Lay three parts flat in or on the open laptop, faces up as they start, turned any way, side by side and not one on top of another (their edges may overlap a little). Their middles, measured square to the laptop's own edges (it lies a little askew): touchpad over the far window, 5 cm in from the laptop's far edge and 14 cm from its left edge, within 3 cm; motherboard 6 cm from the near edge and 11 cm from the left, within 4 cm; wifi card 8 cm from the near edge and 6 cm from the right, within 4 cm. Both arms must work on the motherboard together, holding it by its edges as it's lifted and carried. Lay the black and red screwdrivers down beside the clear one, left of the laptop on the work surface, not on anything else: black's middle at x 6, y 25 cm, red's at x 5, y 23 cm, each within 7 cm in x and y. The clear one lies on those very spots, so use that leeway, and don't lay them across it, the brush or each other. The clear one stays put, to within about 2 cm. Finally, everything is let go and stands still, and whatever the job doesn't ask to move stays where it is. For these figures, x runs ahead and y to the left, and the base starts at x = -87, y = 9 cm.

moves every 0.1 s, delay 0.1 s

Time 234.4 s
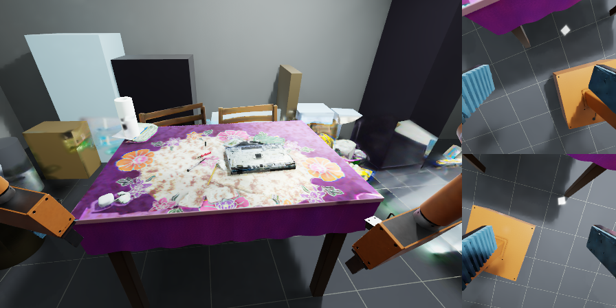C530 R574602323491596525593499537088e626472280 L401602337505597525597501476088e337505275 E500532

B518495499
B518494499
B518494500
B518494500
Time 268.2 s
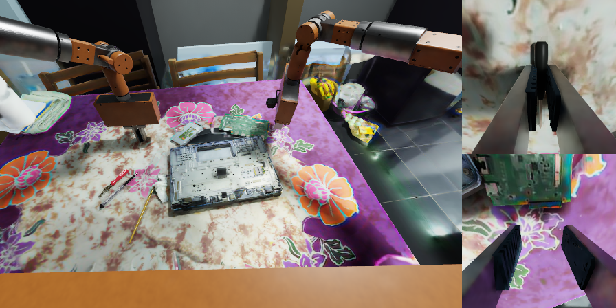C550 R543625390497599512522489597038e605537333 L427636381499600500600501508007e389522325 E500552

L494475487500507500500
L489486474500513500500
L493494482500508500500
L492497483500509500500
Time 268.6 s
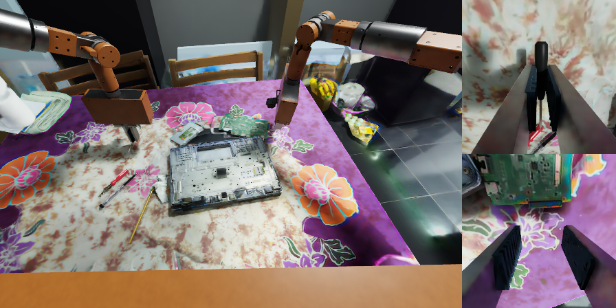C550 R543625390497599512522489597038e605537333 L425628374499600499600501497007e384515321 E500552

L489500474500514500500
L488499470500514500500
L489499472500513500500
L489499474500513499500
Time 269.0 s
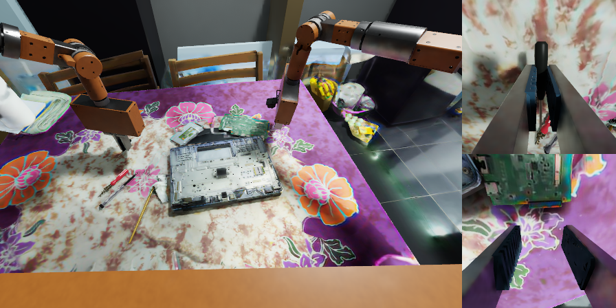C550 R543625390497599512522489597038e605537333 L421628364499600500598501478007e376512316 E500552

L489499475500512499500
L490499477500511500500
L491499478500510500500
L492499480500509500500
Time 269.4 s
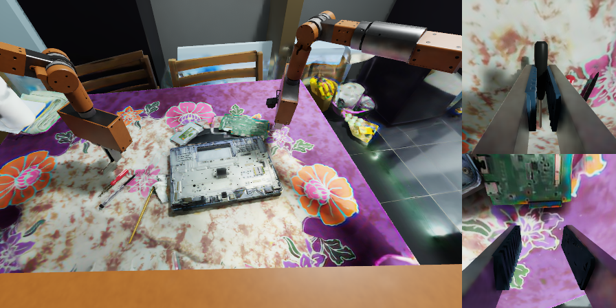C550 R543625390497599512522489597038e605537333 L416628353499600499592501461007e368510311 E500552

L493500481500509500500
L494503484500508500500
L494506486500507500500
L496509492500504500500
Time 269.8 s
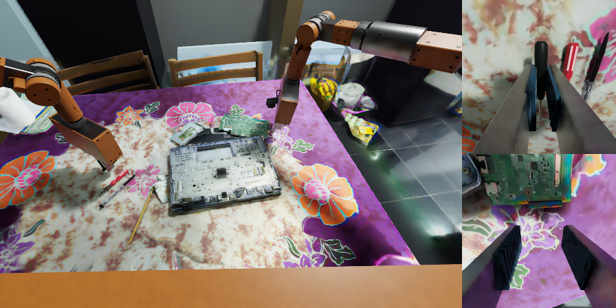C550 R543625390497599512522489597038e605537333 L414629345499600500586501449007e363510308 E500552

L499511497
L500507499
L500506499
L500507500
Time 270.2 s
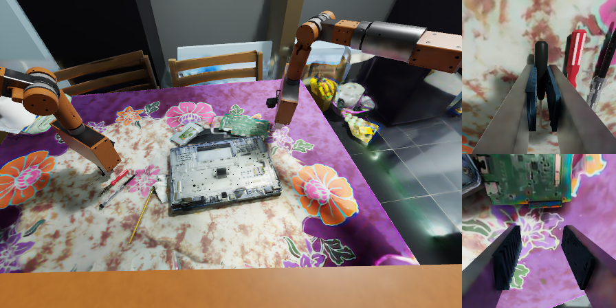C550 R543625390497599512522489597038e605537333 L413632344499600500585501447007e362511308 E500552

L500506500
L500503500
L500503500
L500505500
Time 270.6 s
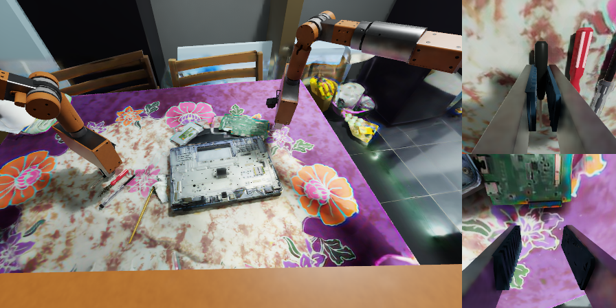C550 R543625390497599512522489597038e605537333 L413634344499600500585501447007e362512308 E500552

L500505500
L500505500
L500503500
hold
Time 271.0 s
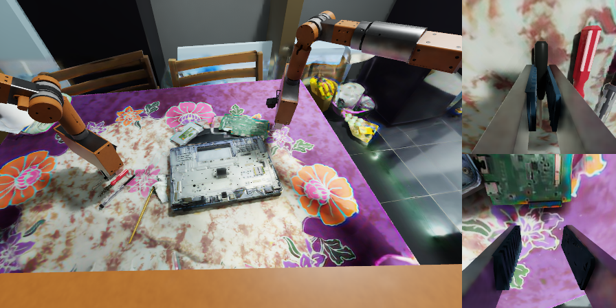C550 R543625390497599512522489597038e605537333 L413636344499600500585501447007e362513309 E500552

hold
hold
L500500500500500500518
L500500500500500500518
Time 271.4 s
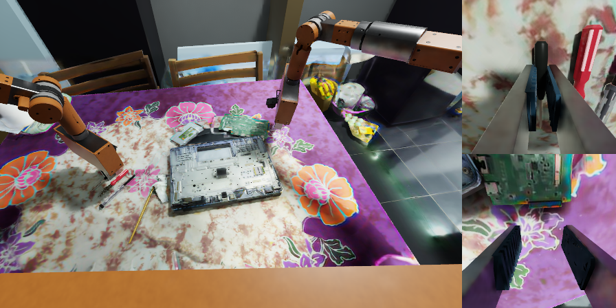C550 R543625390497599512522489597038e605537333 L413636344499600500585501447010e363514309 E500552

L500500500500500500511
hold
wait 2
L500482500
L500464500
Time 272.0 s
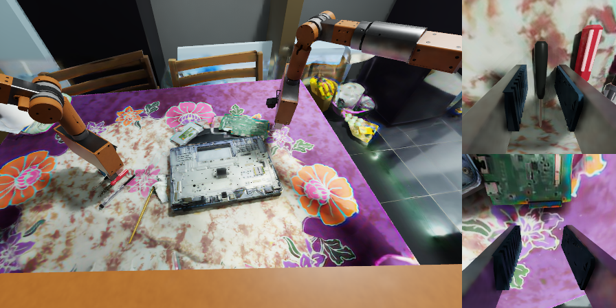C550 R543625390497599512522489597038e605537333 L413635344499600499585501448025e362513309 E500552

L501474502
L501492502
L500500500
hold
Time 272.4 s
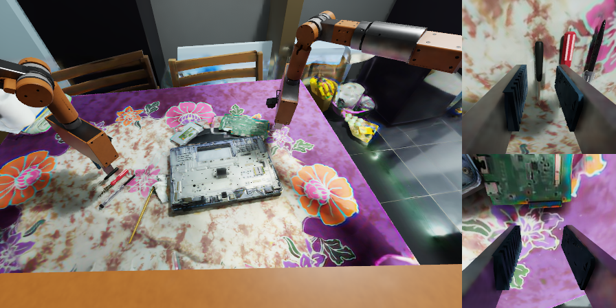C550 R543625390497599512522489597038e605537333 L413627344499600500585501447025e362509306 E500552

L500500503e502500501
L500500512500500502500e509500506
L502500523500500504500e520500513
L506500532500499504500e530500518
L512499539500499505500e539501522
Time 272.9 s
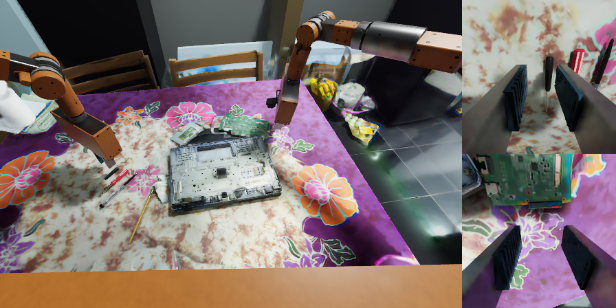C550 R543625390497599512522489597038e605537333 L413627351496600500586503448025e368509310 E500552

L520499544500500505500e547504525
L530498545500501504500e553508525
L539498544e557511523
L549498541500502500500e559514520
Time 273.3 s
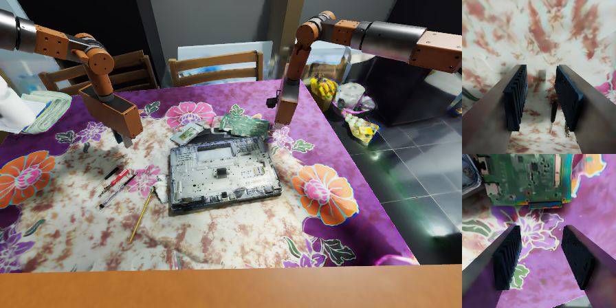C550 R543625390497599512522489597038e605537333 L423626370490599500585508449025e387511319 E500552

L557498535500504499500e559516517
L563498528500505497500e557518513
L564499521500505496500e553518508
L560499515500504496500e547517505
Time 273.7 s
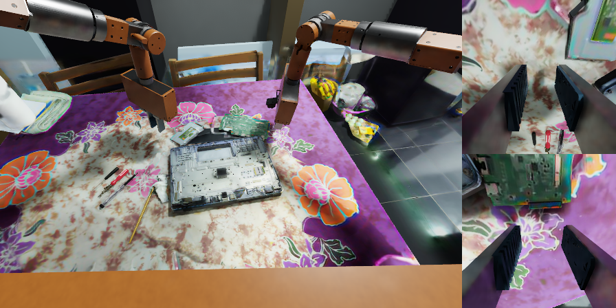C550 R543625390497599512522489597038e605537333 L446624384493600500583506444024e410517326 E500552

L553499509500504496500e539515502
L541499505500504496500e528511500
L525500502500503497500e516506500
L509501500e506502500
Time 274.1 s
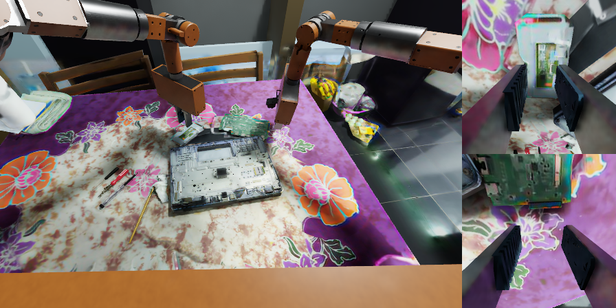C550 R543625390497599512522489597038e605537333 L466624388499600500580501440024e425523327 E500552

hold
hold
hold
hold
L497509501500500500540
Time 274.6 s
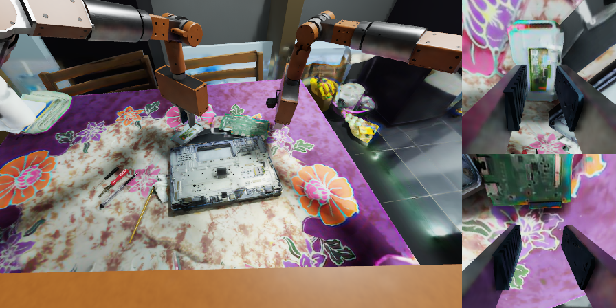C550 R543625390497599512522489597038e605537333 L468624388500600500579500439024e426524327 E500552

L495516502500500500540
L496514501500500500540
L498512500500500500539
L499512499500500500527
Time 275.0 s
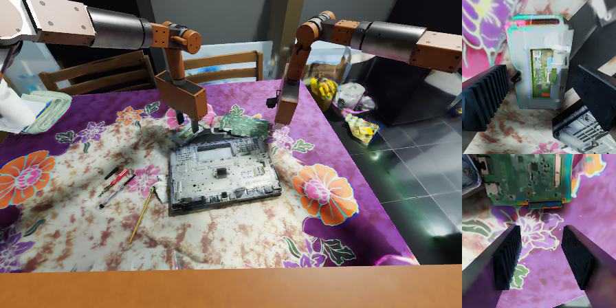C550 R543625390497599512522489597038e605537333 L467629388500600500579500439065e426526328 E500552

L499510500500500500515
L500508500
L500507500
L500506500
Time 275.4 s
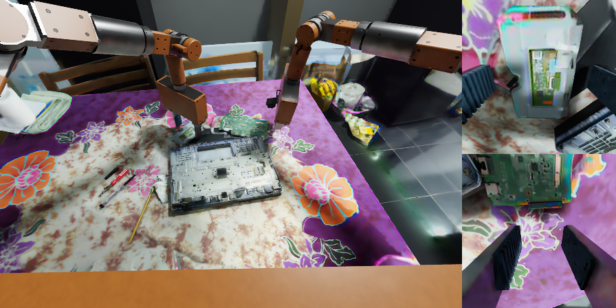C550 R543625390497599512522489597038e605537333 L466633388500600500579500439086e426528329 E500552

L500505500
L500505500
L500505500
L500504500
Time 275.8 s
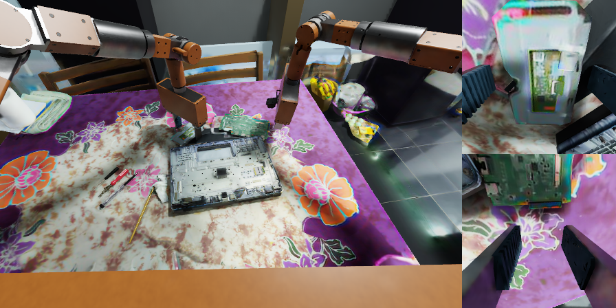C550 R543625390497599512522489597038e605537333 L466635388500600500579500439086e426529329 E500552

L500502500
hold
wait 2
L500500500500500500495
L500500500500500500495
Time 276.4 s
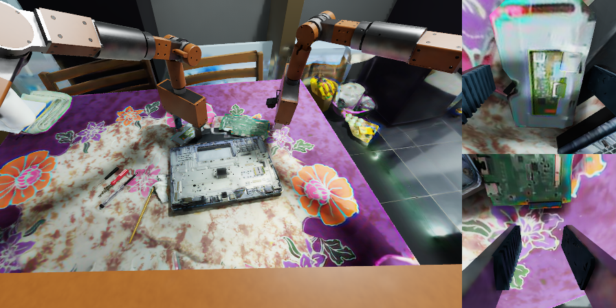C550 R543625390497599512522489597038e605537333 L466636388500600500579500439085e426530329 E500552

L500500500500500500490
L500500500500500500490
L500500500500500500490
L500500500500500500490
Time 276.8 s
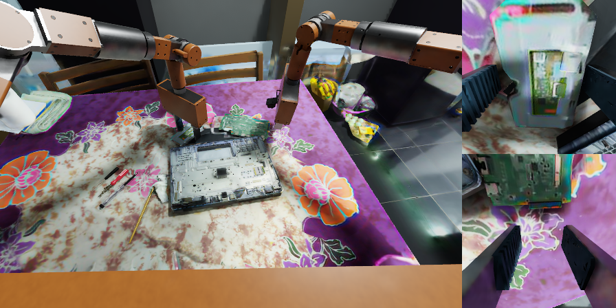C550 R543625390497599512522489597038e605537333 L466636388500600500579500439074e426530329 E500552

L500500500500500500490
L500500500500500500490
L500500500500500500490
L500500500500500500495
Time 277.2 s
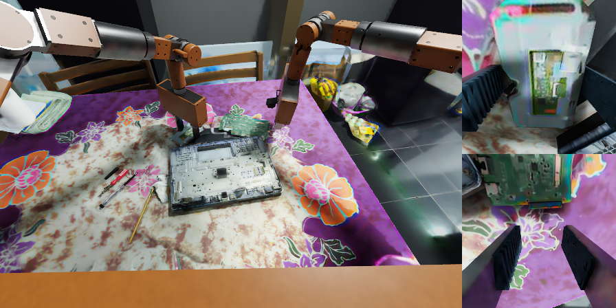C550 R543625390497599512522489597038e605537333 L466636388500600500579500439068e426530329 E500552

L500500500500500500495
L500485500500500500495
L500470500500500500505
L507470494500505500500
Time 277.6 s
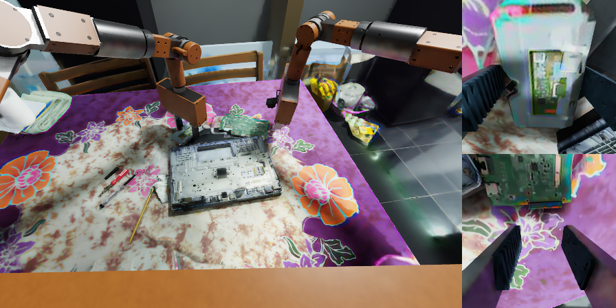C550 R543625390497599512522489597038e605537333 L466632388499600500579500439068e426528329 E500552

L514476486500510500500
L519487480500514500500
L522496477500517500500
L522500476500517500500
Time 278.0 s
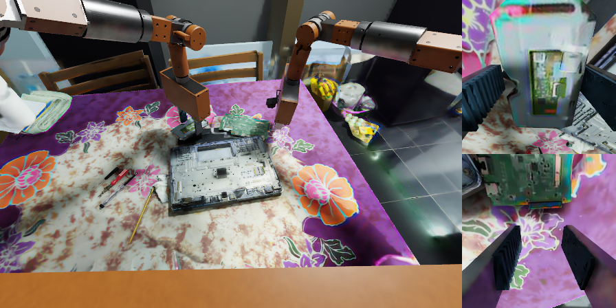C550 R543625390497599512522489597038e605537333 L472624382500600500569500427068e426520326 E500552

L521499477500516500500
L520499479500515500500
L519500480500515500500
L517500481500514500500
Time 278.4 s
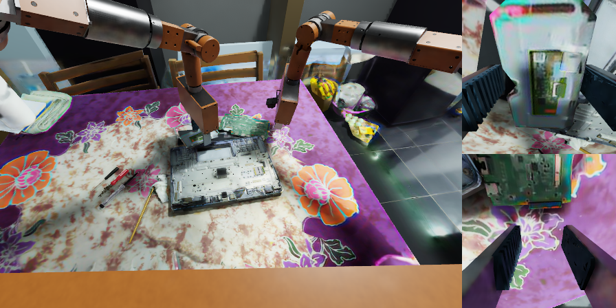C550 R543625390497599512522489597038e605537333 L481624372499600500550500413068e429518325 E500552

L516499482500512500500
L515499484500511500500
L515500485500511500500
L513501486500510500500
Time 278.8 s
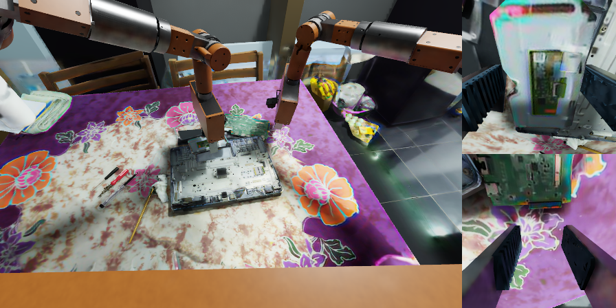C550 R543625390497599512522489597038e605537333 L487624365499600500533500406068e432516323 E500552

L512501487500509500500
L507500493500505500500
L505502494500504500500
L506505493500505500500
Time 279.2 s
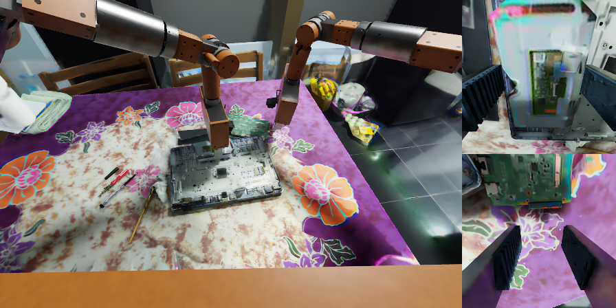C550 R543625390497599512522489597038e605537333 L491625361499600500523500403068e434516323 E500552

L504504495500503500500
L501505498
L500506500
L500506500
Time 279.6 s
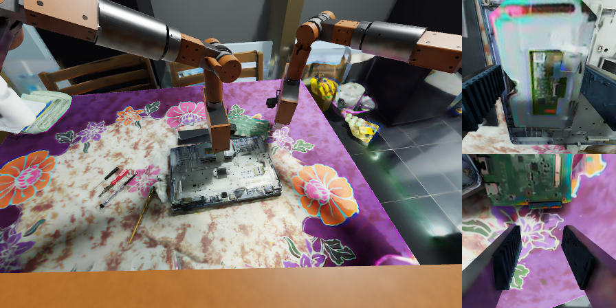C550 R543625390497599512522489597038e605537333 L493626360500600500519500402068e434516323 E500552

L501504499
L500503500
L500504500
L500505500
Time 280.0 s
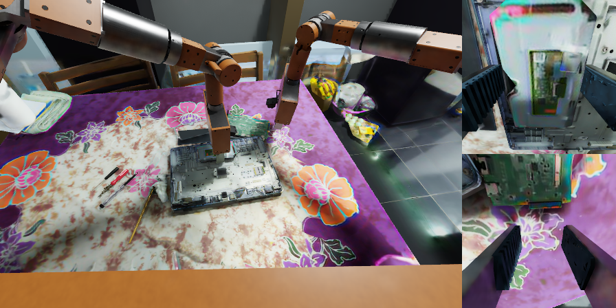C550 R543625390497599512522489597038e605537333 L493628360500600500519500402068e435517323 E500552

L500505500
L500503499
hold
hold
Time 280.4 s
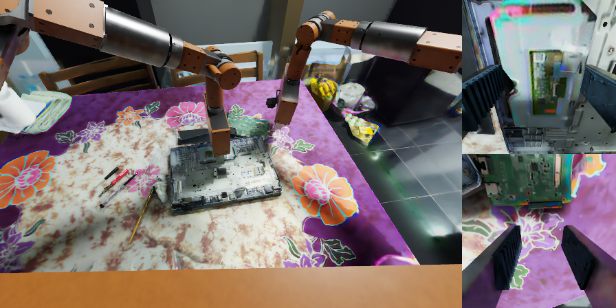C550 R543625390497599512522489597038e605537333 L493629360500600500519500402068e435518323 E500552

hold
hold
L500501500500500500514
L500500500500500500511
L500500500500500500505
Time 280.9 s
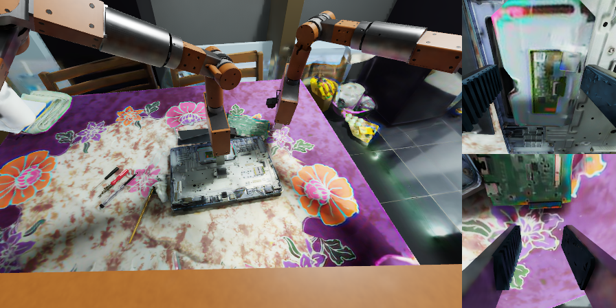C550 R543625390497599512522489597038e605537333 L493629360500600500519500402077e435518323 E500552

hold
hold
hold
L500482500
L500464500
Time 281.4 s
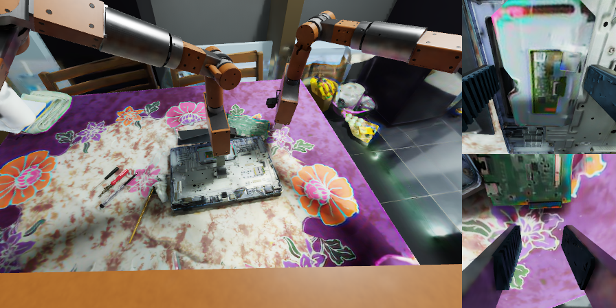C550 R543625390497599512522489597038e605537333 L493629359499600500519500402079e435517323 E500552

L501474501
L501493502
L500500500
hold
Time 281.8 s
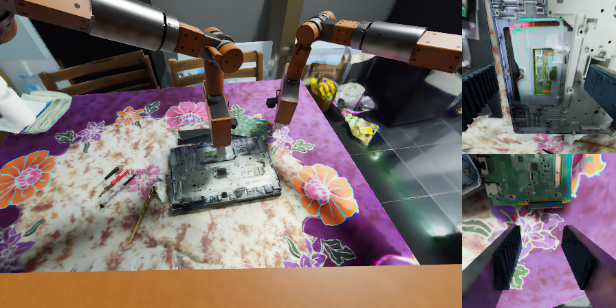C550 R543625390497599512522489597038e605537333 L493621360500600500519500402079e434514322 E500552

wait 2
L501500505501502500500e500502501
L503501517503505498500e499506503
L504501532505510496500e497512506
L503501544507513496500e496517508
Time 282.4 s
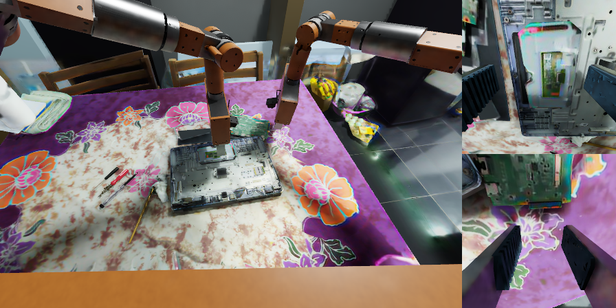C550 R543625390497599512522489597038e605537333 L494621364502600503513503401079e434515322 E500552

L500502551508514496500e496520509
L496503553509515497500e496522509
L492503552510515499500e496522509
L490504546509513500500e496520507
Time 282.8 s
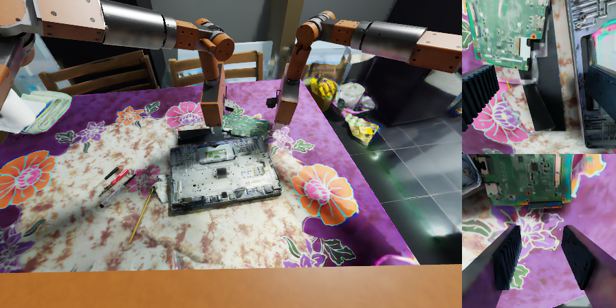C550 R543625390497599512522489597038e605537333 L493621386508599515490516402079e432523326 E500552

L490503535507509500500e497516505
L493502521504505500500e498510503
L497501507e500505501
hold
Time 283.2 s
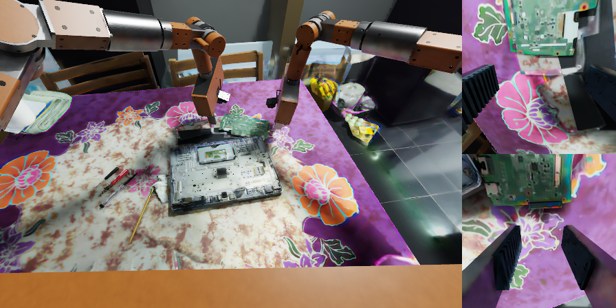C550 R543625390497599512522489597038e605537333 L490622399510597523479524405079e431528328 E500552

hold
hold
hold
R499502500500500500462 L499504501500500500460
R499504500500500500462 L498508502500500500460
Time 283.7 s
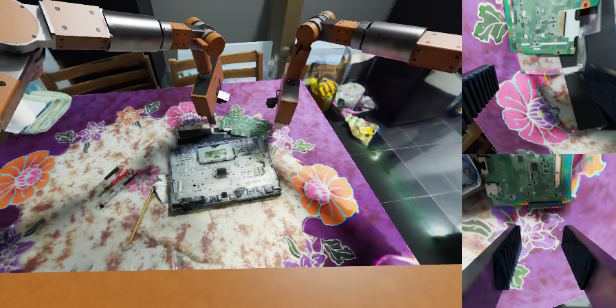C550 R543625390497599512522489597033e605537333 L490622399510597523479524405074e431529328 E500552

R499504499500500500472 L497510501500500500460
R498504499500500500484 L497510501500500501460
R499502500 L498506501500500501460
R499502499 L499506500500501500468
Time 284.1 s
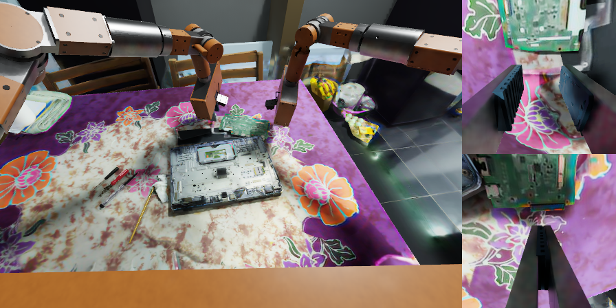C550 R542626389497599512521489597000e604538333 L489626400510597523479524405026e430531328 E500552

R498503499 L498507501500501500480
R499503500 L498506501500500500493
R499504500 L499506500
R500506500 L500506500
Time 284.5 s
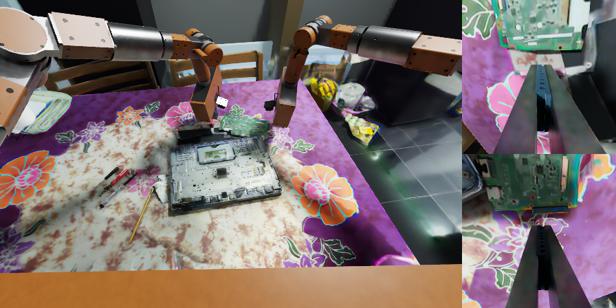C550 R542627389496599512521489597000e604538333 L488628400510597523478525406000e430532329 E500552

R500506500 L500506500
R500505499 L500506500
R500505499 L500505500
R500505500 L500505499
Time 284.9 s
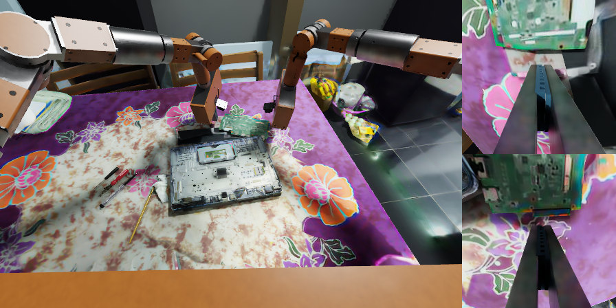C550 R541629389496599512521489597000e604539334 L488630400510597523478524406000e430534329 E500552

R500505500 L500505499
R500505500 L499505500
R500505500 L499505500
R500505500 L500504500
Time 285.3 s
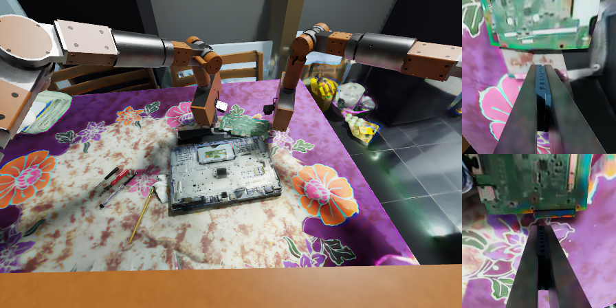C550 R541631389496599512521489597000e604541334 L488632400510597523478525406000e430535329 E500552

R500505500 L500505500
R500504500 L500505500
R500505500 L500505500
R500504500 L500504500
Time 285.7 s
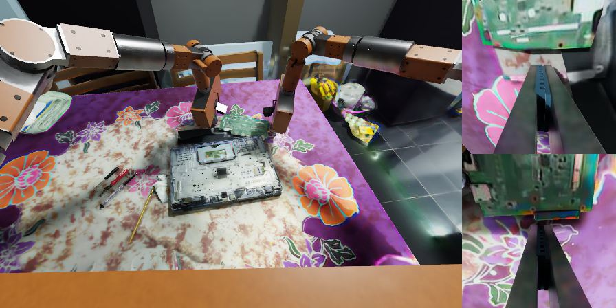C550 R541633389496599512521489597000e604542334 L488634400510597523478524406000e430536330 E500552

L500502499
hold
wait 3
R496500501 L506500499
R491500502 L511500497
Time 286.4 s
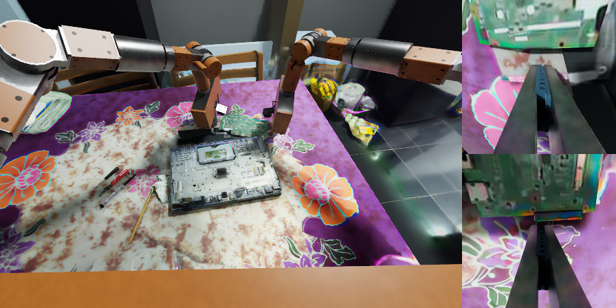C550 R541634389496599512521489597000e603542334 L488635400510597523478525406000e431536330 E500552

R492500502 L510500498
R494500501 L508500498
R494500501 L507500498
R496499501 L505499499
